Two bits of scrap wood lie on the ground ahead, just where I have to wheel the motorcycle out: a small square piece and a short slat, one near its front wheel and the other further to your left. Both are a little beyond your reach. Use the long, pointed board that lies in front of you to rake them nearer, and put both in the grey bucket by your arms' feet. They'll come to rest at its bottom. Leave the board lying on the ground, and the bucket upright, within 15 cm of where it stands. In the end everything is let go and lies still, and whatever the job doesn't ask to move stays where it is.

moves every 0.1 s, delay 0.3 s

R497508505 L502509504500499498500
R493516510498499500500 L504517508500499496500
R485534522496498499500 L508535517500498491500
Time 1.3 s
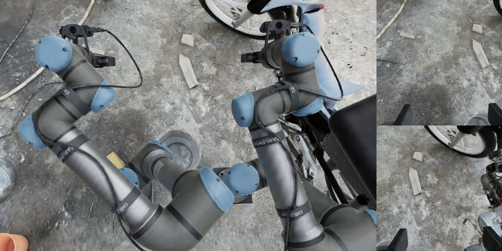C571 R561695379497586550600500506088 L424695374499587548600499504088

R480546529495497499500 L511547522499498488500
R476558535494497499500 L514560528499496485495
R475560536494497499500 L515563530499496485495
R474561538493497499500 L515565531499496484493
R474561538494496498500 L515565530499497484500
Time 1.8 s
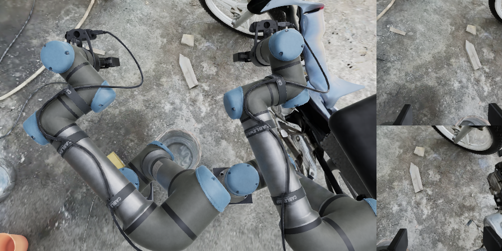C571 R556707387497589546600499509088 L426709380508587548599487507088

R474562538493496499500 L515565530499496484495
R473562537493496498500 L515565531499496484500
R474562538493497499500 L515565531499496484500
R474561538494497499500 L515565531499496484500
R474560539494497499500 L516564530499496484500
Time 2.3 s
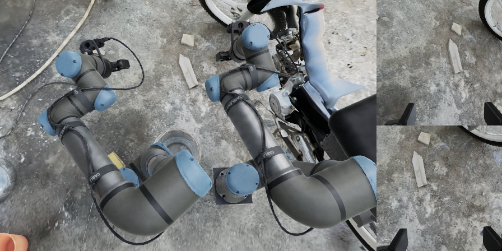C571 R545735404496593537599498514088 L433738393526584548592464513079

R474561538494497499500 L516564530499496484500
R473561539494496499500 L516565530499496484494
R474561538494496499500 L515565530499496484494
R473561539493496499500 L515566531499496484492
R474561539493497498500 L515565530499496484500
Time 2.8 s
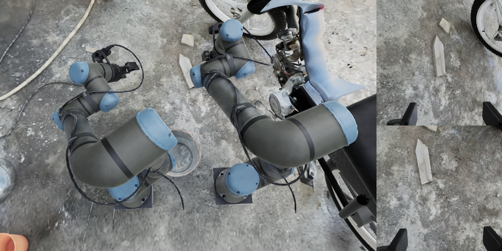C571 R532765423497596526598498519088 L440770409544575549578440520078

R473561539494497499500 L516565531499496484495
R473561538494497499500 L515564531499496484500
R474560538494497499500 L515564531499496484495
R474561539493497499500 L514565531499496484500
R474562538494496499500 L514561529500497485500
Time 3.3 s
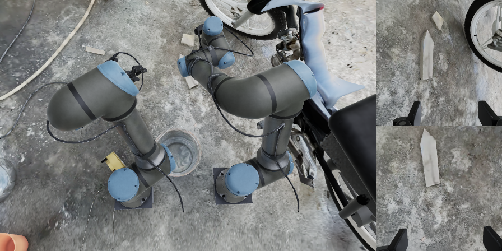C571 R521790439498599517597498524088 L446796421557564551561425525068

R474562537494496499500 L513556527500497486500
R477564535494497498500 L510540519500498490500
R480566534494497499500 L507529513499498493500
R485569530495498499500 L503512506
R488570527496498500500 L502506503
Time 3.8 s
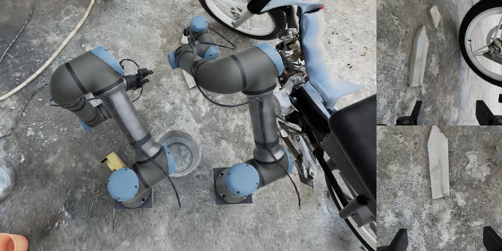C571 R509820457499600506595499530088 L453825435568548555539412529065

R494573523497499499500
R497575521
R501571517
R503567514
R504549509
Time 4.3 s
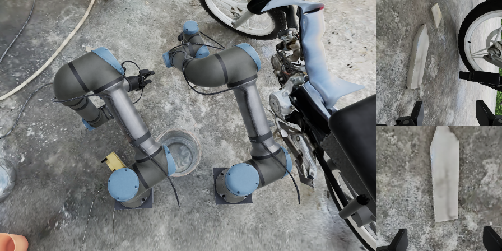C571 R504849468500600501595500532088 L453828436569547555537412530065

R504536506
R503516503
R502507502
hold
hold
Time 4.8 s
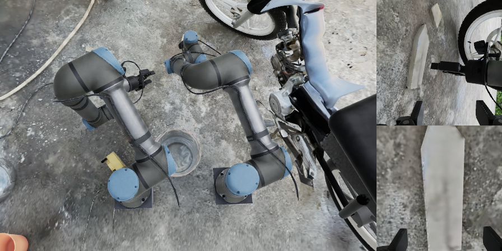C571 R505872473500600500595500532088 L453828436569547555537412529065

R501509500
R501517500
R501531499
R501538499
R501539499
R501534500
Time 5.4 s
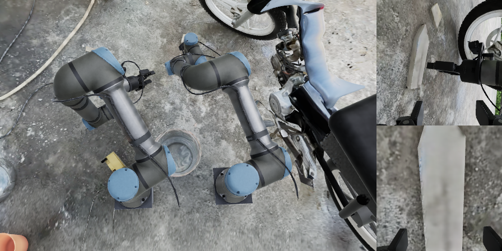C571 R505878473500600500595500532088 L454828436569547555537412529065

R501526500
R500522500
R500513500
R500506500
hold
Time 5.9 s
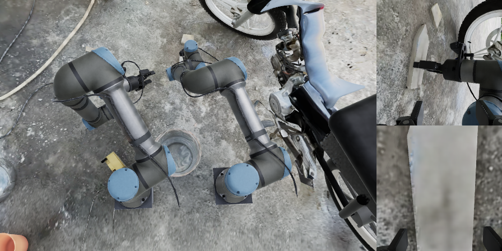C571 R505892473500600500595500532088 L454828436569547555537412529065

hold
hold
R500500500499500500462
R500500500499500500462
R500500500499500500464
R500501499500500500479
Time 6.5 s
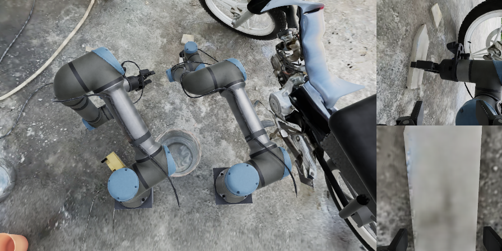C571 R505894473500600500595500532087 L454828436569547555537412529065

R500501500500500500482
R500501500500500500482
R500500500500500500482
R500500500
R501499499
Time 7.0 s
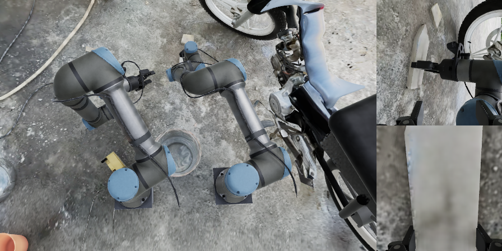C571 R505894473500600500595500532068 L454828436569547555537412529065

R500498501
hold
R500488501
R500478501
R500464501501491502490
R500458502501483505490
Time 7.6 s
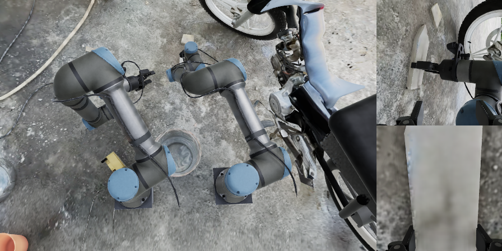C571 R505894473500600500595500532069 L454828436569547555537412529065

R499461502502472509490
R499469503503467510490
R499478502504462511490
R499480502504461511490
R499482502503461512490
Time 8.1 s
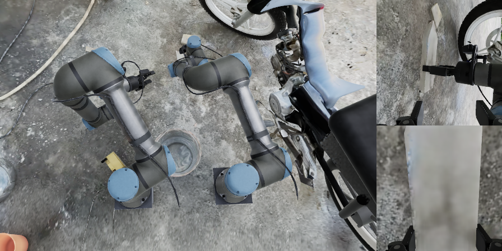C571 R506880473493600501584505554069 L454828436569547555537412529065

R500482502503461512490
R500482502504461512490
R500481503504461512490
R499480502504461511490
R500480503504462511490
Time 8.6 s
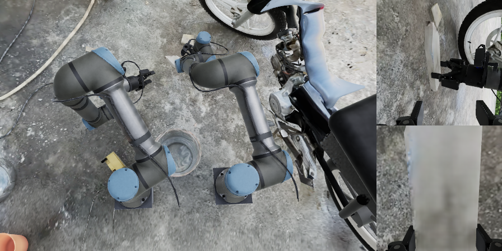C571 R506873473476597496536513592069 L454828436569547555537412529065

R500484500503461511490 L508502501
R501483502503461512490 L515503502
R500486500503463511490 L528506504
R501486500503466510490 L535507506
R500490500502475507490 L533507505
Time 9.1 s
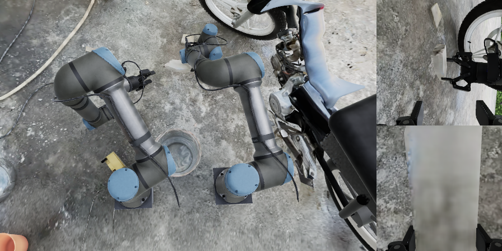C571 R506865473465592483474508596069 L455829437569547555537412529065

R501492500501483505490 L524505504
R500497500500493503490 L511503501
R500498500500497501490 L505501501
hold
hold
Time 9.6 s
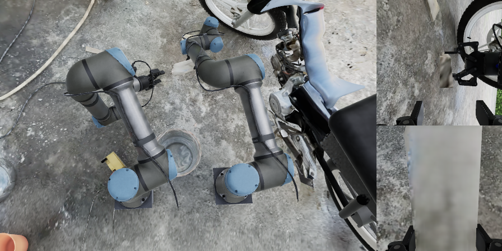C571 R506860473464588471437500578069 L467831439569547555537412529065

R499498501
R499498501
R499498501
hold
hold
L506505506
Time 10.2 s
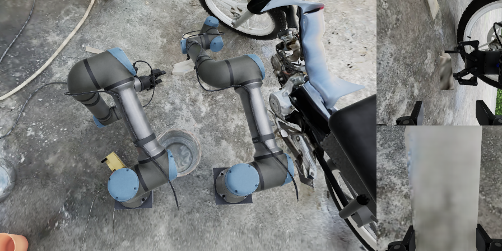C571 R506860473464588470436499577069 L468831439569547555537412529065

L513510511
L525518520
L531522524
L532523525
L529521522
L524517517
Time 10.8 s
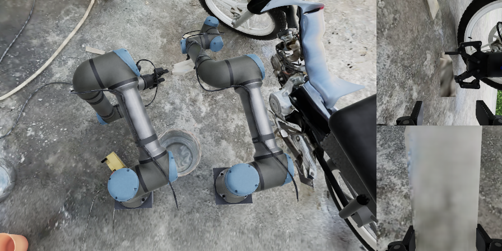C571 R506860473464588470436499577069 L473835443569547555537412529065

L520514514
L511508507499500499460
L505504503499500499460
L501502499500500499460
L500501500500500500462
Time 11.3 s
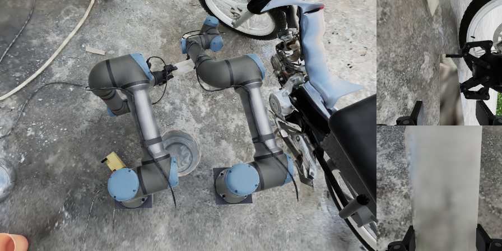C571 R506860473464588470436499577069 L484842452569547555537412529064

L500502499500500500479
L500501499500500500483
L500501500500500500483
L501501500500500500483
L501501500
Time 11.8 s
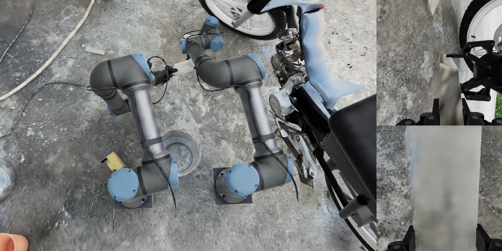C571 R506860473464588470436499577069 L485843453569547555536412530025

hold
hold
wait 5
R500500500500500501520
R500500500500500501520
R500500500500500501520
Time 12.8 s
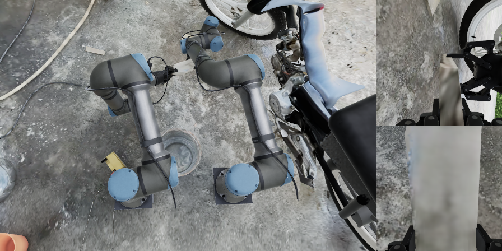C571 R506860473464588470436499577069 L485843453569547555536412530025

R501501500500500500511
hold
hold
hold
hold
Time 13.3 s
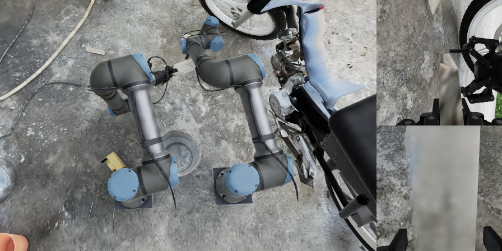C571 R506860473463588470436499577088 L485843453569547555536412530025

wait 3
R504492502
R507483505
R514465508500502499500
R517452510501504499500
R518451497500513497500 L490500503499498500490
R515458484499520495500 L480499507498497500490
R513462469499529493500 L457499515497494501490
R513461465499533492500 L443497521496492501490
R513460458499537492500 L429497526495490502490
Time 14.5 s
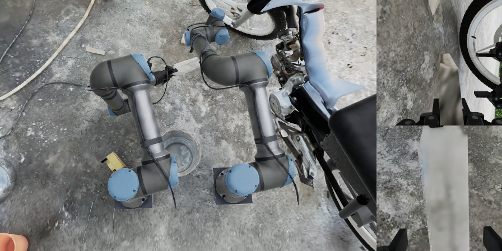C571 R512845475462589474443500582088 L484844453569547555535412531025

R513459458499538492500 L427497527494490502490
R513458456499539492500 L424497527494490502490
R514456457499539491500 L424497527494489501490
R514454455499539491500 L424496527495489501490
R516451454500538492500 L425496527495489502490
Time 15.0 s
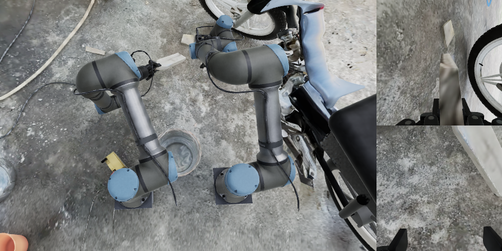C571 R519826456465594494500506600088 L454844464559554560532416544025

R517447453501537494500 L425496527494490502490
R518445454501535495500 L425497527494490502490
R518442457501531496500 L424497527494490501490
R518441458502528497500 L424497526494489501490
R519439460503524498500 L425499525494489501490
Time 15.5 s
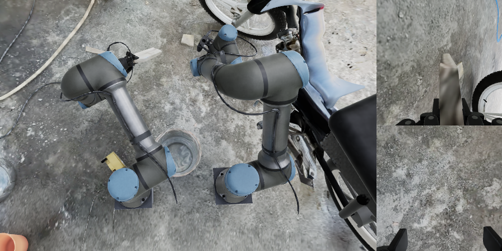C571 R527804435478597511557503582088 L420843475548561563525421556025

R519439461503522499500 L425499525494489501490
R520437465504518500500 L425500525494489502490
R520437467505516501500 L425500525493489501490
R520435468506513502500 L425500525493489501490
R520435469505512502500 L425500525494490501490
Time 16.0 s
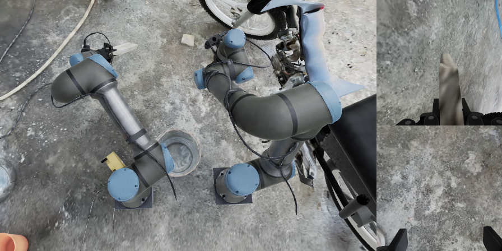C571 R535779420487597521582499557088 L390842486537567565517427566025

R520435469505511502500 L425500525494490502490
R521436470506511502500 L425500525494490502490
R521434470507511503500 L431500523494490501490
R521435470506511503500 L438500520495491501490
R520434470506512503500 L458500513496494500490
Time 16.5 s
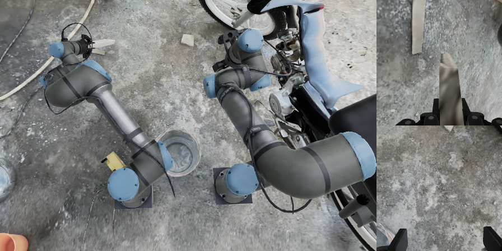C571 R544750406490595531592497539088 L356842498525574563508434575025

R520435470506512502500 L472500508498496500490
R520434470506512502500 L489502502
R520435470506511502500 L494501501
R519439472505510502500
R518444474505509502500
